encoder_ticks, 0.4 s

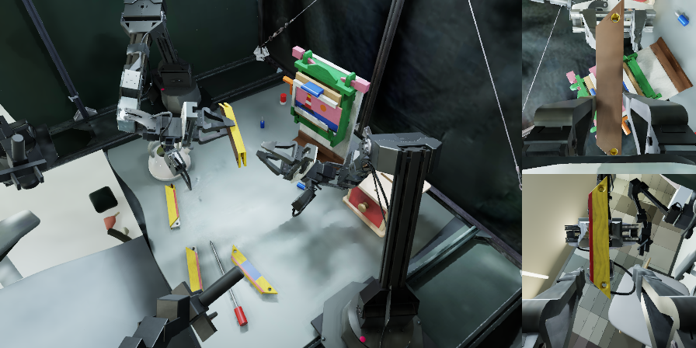R joints -30 24 36 107 101 103, 5 -49 212, -73 60 33, -6 42 -90, 45. L joints -32 21 -3 72 94 2, -46 16 261, 88 -38 -27, -8 45 -89, 25. Camera -311 -529 794, 35 55 -76, 84 -55 -1
1703,2318,2457,3271,3199,3217,45,1678,2282,2019,2862,3115,2076,25

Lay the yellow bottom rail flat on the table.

1733,2296,2444,3303,3188,3230,45,1678,2282,2019,2862,3115,2076,0
